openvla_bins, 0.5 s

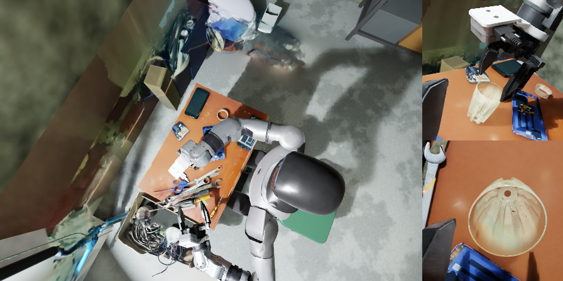R -88 86 838, -12 31 94, -75 -65 12, 68. L -70 228 710, -25 -95 21, 91 -30 -29, 77. Camera 933, 0 -21 -98

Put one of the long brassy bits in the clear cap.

128 125 112 129 127 128 36 128 128 128 128 128 128 245
